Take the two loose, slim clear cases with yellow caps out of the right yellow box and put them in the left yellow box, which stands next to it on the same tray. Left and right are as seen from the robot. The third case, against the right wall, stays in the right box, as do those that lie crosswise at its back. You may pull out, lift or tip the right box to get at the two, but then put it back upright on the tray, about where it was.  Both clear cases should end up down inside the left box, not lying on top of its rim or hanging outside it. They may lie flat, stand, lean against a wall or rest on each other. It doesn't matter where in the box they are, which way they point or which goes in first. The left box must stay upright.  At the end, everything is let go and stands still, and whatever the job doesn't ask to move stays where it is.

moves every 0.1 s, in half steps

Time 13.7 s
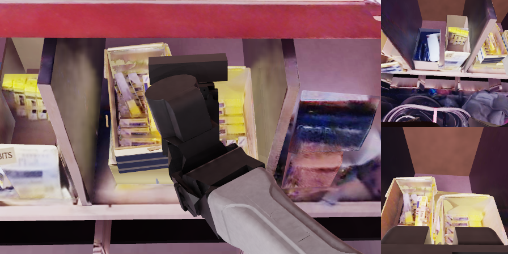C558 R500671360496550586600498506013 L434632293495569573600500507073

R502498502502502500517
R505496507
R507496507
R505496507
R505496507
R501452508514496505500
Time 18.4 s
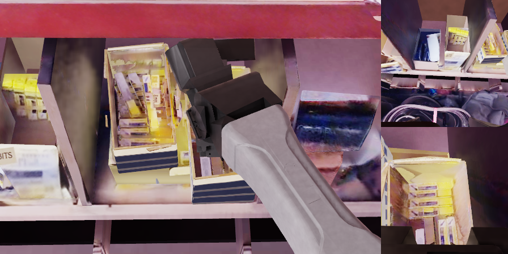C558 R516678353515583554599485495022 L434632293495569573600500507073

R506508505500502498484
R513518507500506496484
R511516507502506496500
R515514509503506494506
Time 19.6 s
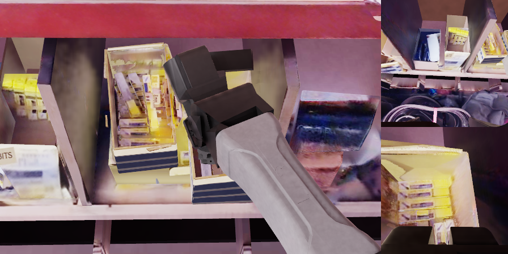C558 R518685354521582554598480493000 L434632293495569573600500507073

R506508505502504502505
R506508503502502502505
R506508503502502500505
R506508501500502502505
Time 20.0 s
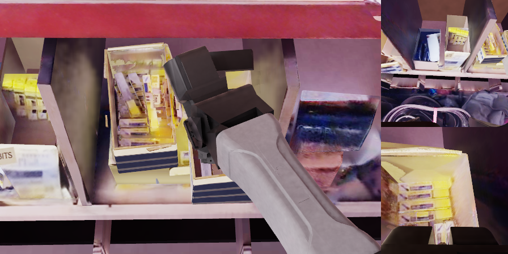C558 R518685354521581555598480492000 L434632293495569573600500507073

R506506501500502502505
R504506498498502502505
R504506498498502502505
R504506498498502502505
R504506498498502502505
R504506498498502502505
R504506498498502502505
R500502498500502504506
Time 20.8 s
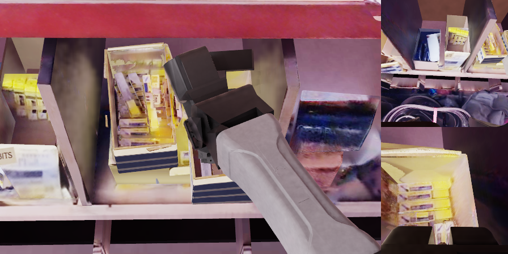C558 R518685355521581555598480492000 L434632293495569573600500507073

R496498500500502504506
R494498499499500506507
R492496499497498508507
R490496499497494508507
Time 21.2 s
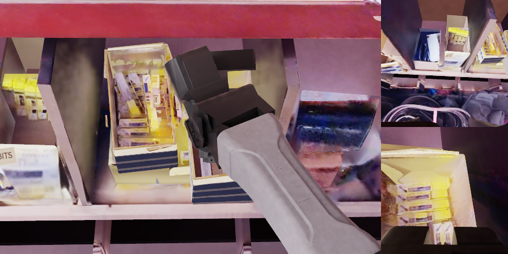C558 R518685355521581555598481491005 L434632293495569573600500507073

R486496497495492510505
R484498497495490510505
R482496496495486512505
R480496496495488512506
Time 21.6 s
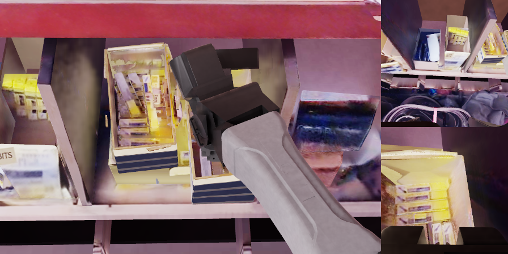C558 R518685355519582554598483491010 L434632293495569573600500507073

R478498496495490512500
R480498496497492508500
R482498496497492508500
R482498494497492506500
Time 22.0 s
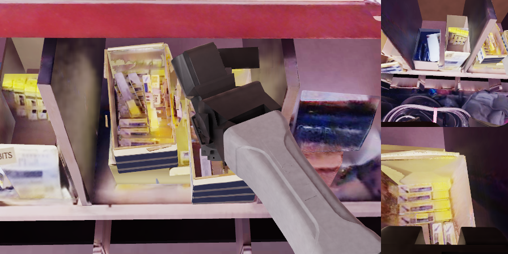C558 R518685355518582554598484492011 L434632293495569573600500507073

R484498495497492506500
R484498495497492506500
R484498495497492506500
R484498495497492506500
R484498495497492506500
R482500496495488508496
R480500496495484510500
R476500496493476511500
R480498496491470507505
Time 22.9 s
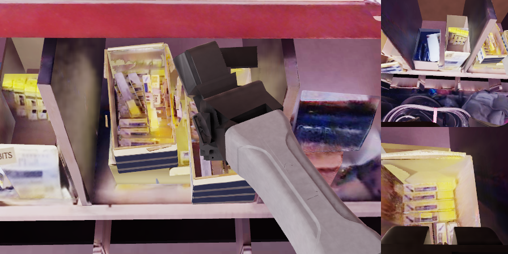C558 R517685355513583554599487497004 L434632293495569573600500507073

R480500494491472507500
R478498494493476509500
R477498492493480509500
R475498492495482510500
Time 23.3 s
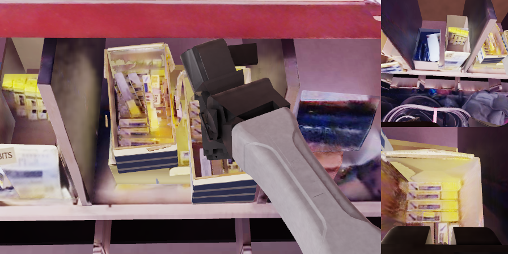C558 R516685355507585552599489503003 L434632293495569573600500507073

R473498489495482510500
R469498489493482511500
R471498489493482511500
R471498489495482512500
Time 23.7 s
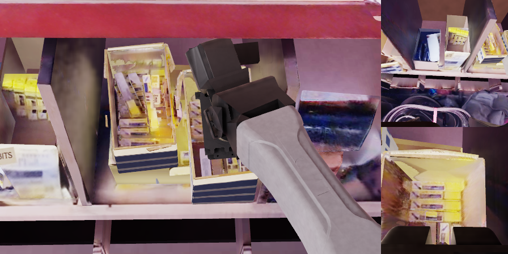C558 R516685355502586551600493507003 L434632293495569573600500507073

R475498490495484508500
R479498490495486506500
R479498490495488506500
R481498490498488504500
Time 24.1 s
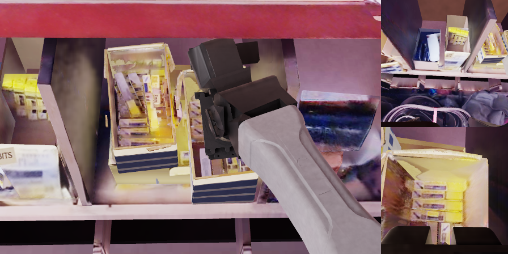C558 R515685355501586551599494509003 L434632293495569573600500507073

R479496490498490504500
R481498490498490504500
R481498490498490504500
R479498490498490504500
R488486495500496502500
R498474498504504500500
R498466498504504498507
R498458496505504494507
R499458494507508489514
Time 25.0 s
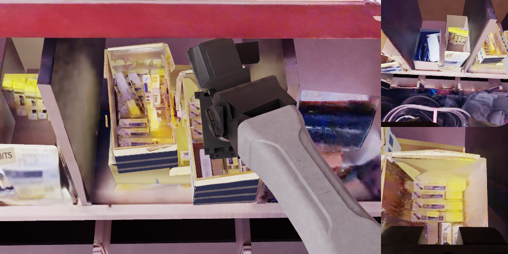C558 R515685355501586551600494507011 L434632293495569573600500507073

R503458494512514483509
R502468496512516481508
R506476497512516481500
R510480497510514483500
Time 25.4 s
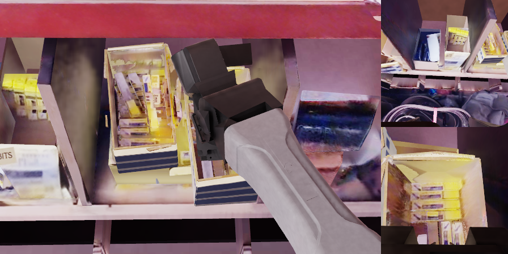C558 R515684355511584553599487501020 L434632293495569573600500507073

R510488499507510487500
R506494499505506490500
R502496498503502492500
R498494500
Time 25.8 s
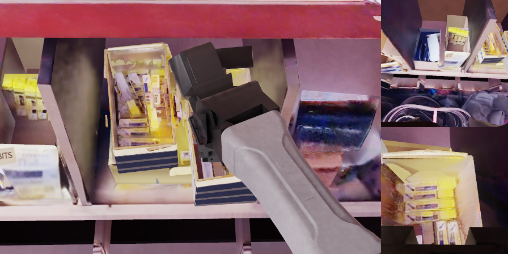C558 R517684354515583554599484497020 L434632293495569573600500507073

R496490502
R496490502
R494488501
R494486501
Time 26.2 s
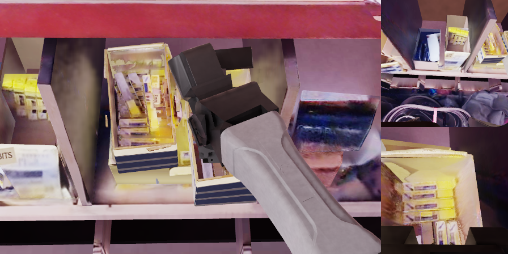C558 R517685354516583554598483497020 L434632293495569573600500507073

R494486501
R496488502
R496490502
R498492502
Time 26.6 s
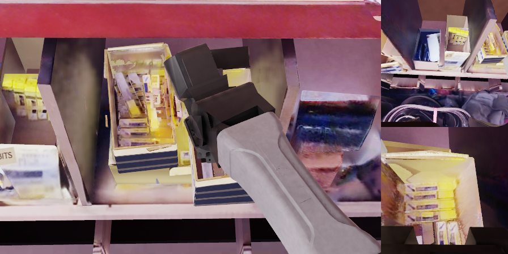C558 R516684354517582555598481497020 L434632293495569573600500507073

R498492500
R498496500
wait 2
R502506500498500502500
R506512501
R506514503
R508520501496498504500
R506526501494496503500
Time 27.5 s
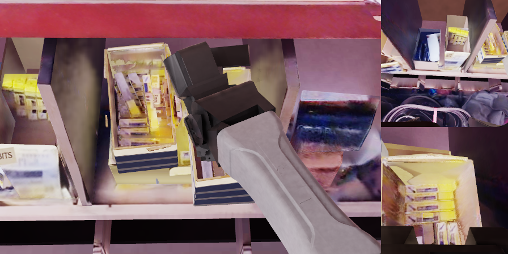C558 R516683355517582555598482497020 L434632293495569573600500507073

R504528498492494503500
R502530498492492503500
R500530498492490503500
R500526498492488503500
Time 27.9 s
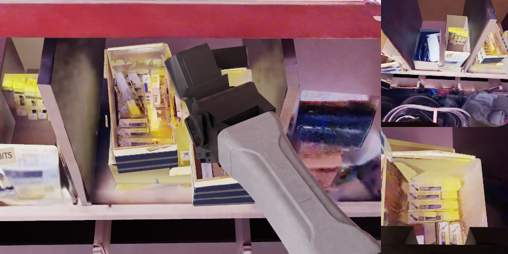C558 R516684354515583554598482500020 L434632293495569573600500507073

R500526498492484503500
R498526498490480501500
R500526498492484501500
R502524498494490501500
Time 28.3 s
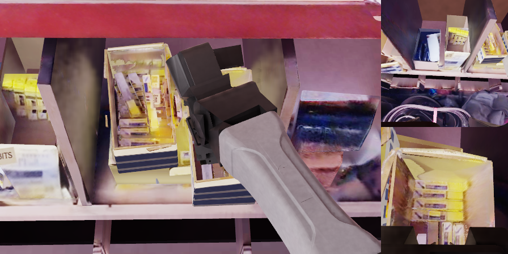C558 R515685354511584553598483508020 L434632293495569573600500507073

R504524498494494501500
R506524499496496502500
R506524499
R506524499
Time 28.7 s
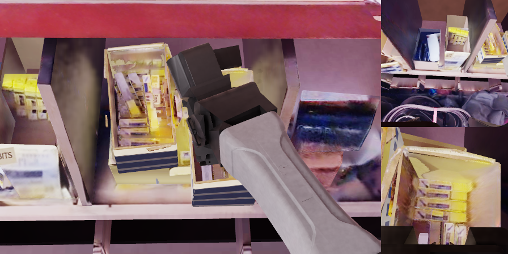C558 R514685354508585553598484510020 L434632293495569573600500507073

R508520501
R510520501
R510518501
R512518501
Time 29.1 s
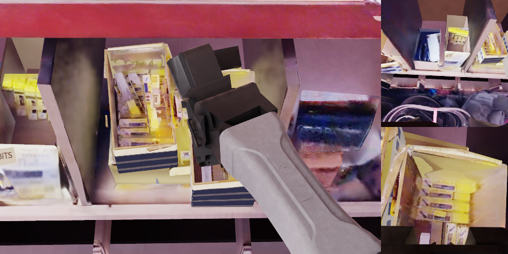C558 R514686354507585552598485511020 L434632293495569573600500507073

R512518503
R512518501
R506494501500502498500
R502470500504500498500
R502458500506502497489
R502450500509504493489
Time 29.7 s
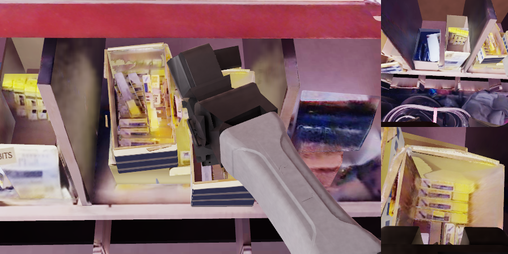C558 R514685354509584553598483510008 L434632293495569573600500507073

R508450499509506489492
R510454499509510487500
R516458501512512483500
R522466504512514483505
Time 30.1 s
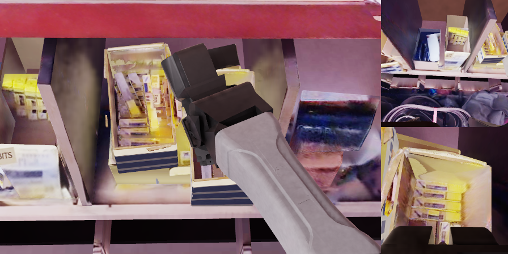C558 R516684354515583554597478508000 L434632293495569573600500507073

R520474502509512487505
R522482502507512489505
R520488500505512488505
R520494500505514488505
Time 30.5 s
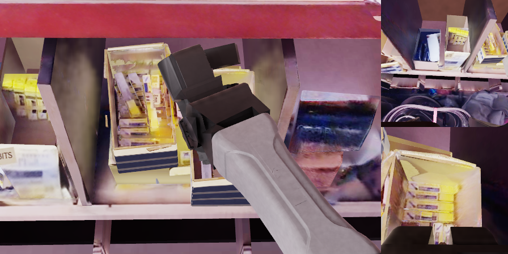C558 R518682354522580556596471504000 L434632293495569573600500507073

R516496500503512492505
R512502499503510492505
R510506499503508494505
R508502499502508496505
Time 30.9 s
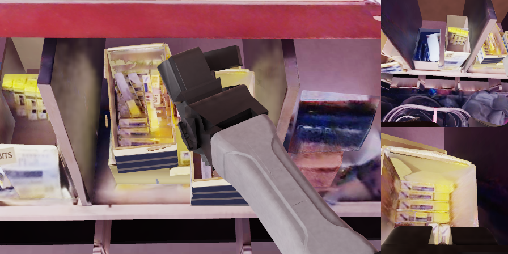C558 R520683354526579556595468501000 L434632293495569573600500507073

R506500499502506496505
R504500498502506498505
R502500498502504498505
R502500498502504498505
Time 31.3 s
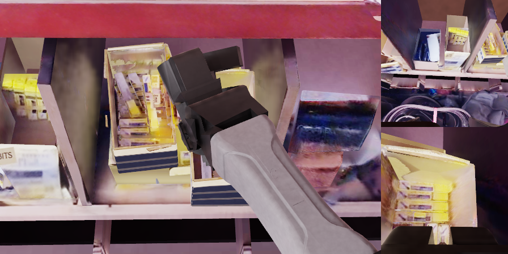C558 R520684354527579555594467501000 L434632293495569573600500507073

R502500500502504498505
R500494502504504500505
R498494502504504500505
R498494502502502500505
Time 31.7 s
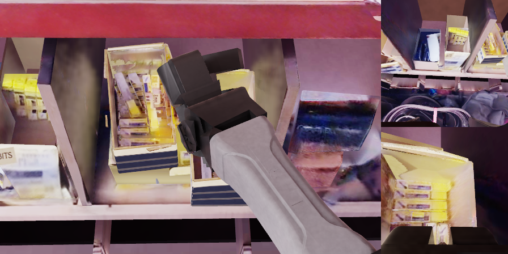C558 R521684354529578555594466499000 L434632293495569573600500507073

R498496502502500500505
R498496502502500500505
R500496502502500502505
R500496502500500502505
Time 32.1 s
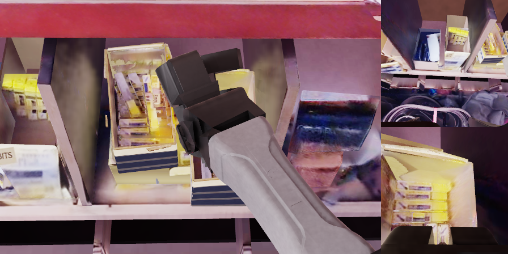C558 R520684354529578556594466498000 L434632293495569573600500507073

R500496500500500500505
R500494500500500500505
R500496500500500500505
R500496500500500500505
R500496500500500500505
R500496500500500500505
R500496500500500500505
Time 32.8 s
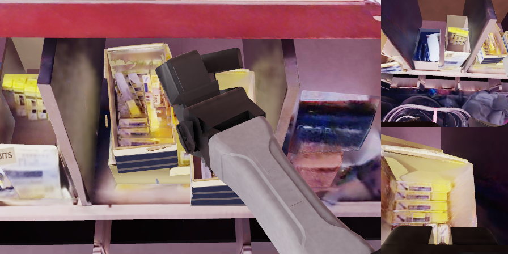C558 R520684354529578556594467498000 L434632293495569573600500507073

R500498500500500500505
R502500498498500500505
R502502498498500500505
R500502500500500500505
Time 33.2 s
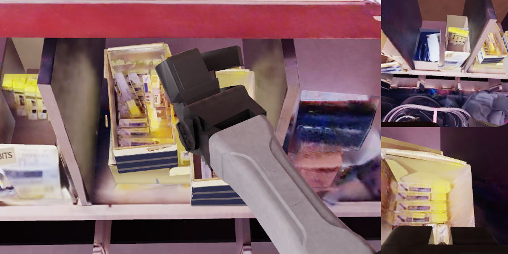C558 R520683354528578556594467498000 L434632293495569573600500507073

R502506498498500500505
R502506498498500500505
R502506498498500500505
R500512498498500500505
R500518496496500500505
R500520496496500500505
R500522496496500500505
R502524496496498498505
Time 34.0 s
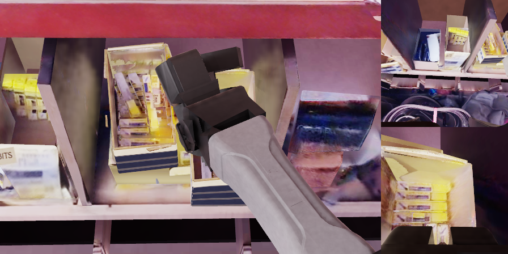C558 R520683354529578556594466498000 L434632293495569573600500507073

R500522496496498500505
R500520496496498500505
R498518498496498500508
R496518498498498502508
